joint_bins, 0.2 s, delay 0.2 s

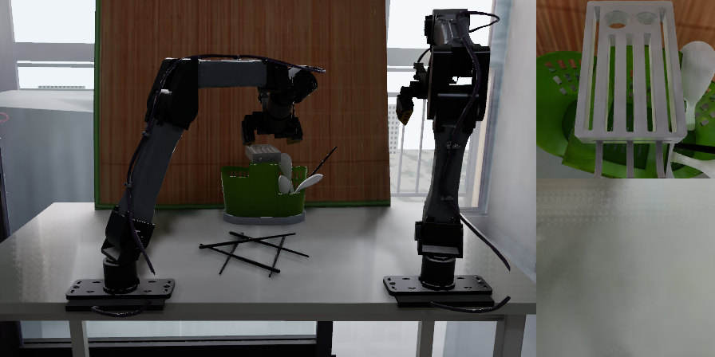R joints -13 77 97 -84 -7 -11, 272 -354 296, 44 2 -90, 0 -100 -2, 93. L joints -51 115 113 -61 -41 -52, 379 13 230, 72 15 -67, 20 -98 0, 92. Camera -950 37 483, 97 -1 -26, -2 -100 0

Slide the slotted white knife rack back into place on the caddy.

128 128 128 128 128 128 255 131 130 124 137 129 133 255
